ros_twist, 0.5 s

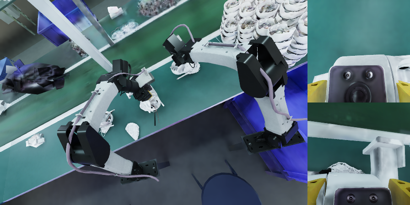R 507 -111 125, 67 -22 -71, 8 -93 37, 69. L 376 144 133, 19 -39 -90, -96 -26 -9, 69. Camera 6 6 719, 43 18 -89, -22 -93 -29

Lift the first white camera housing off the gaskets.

right_twist: {linear: {x: -0.019, y: 0.056, z: -0.014}, angular: {x: 0.00, y: 0.05, z: 0.68}}
right_gripper: {position: 0.028}
left_twist: {linear: {x: 0.030, y: 0.108, z: 0.008}, angular: {x: -0.08, y: -0.08, z: 0.18}}
left_gripper: {position: 0.028}
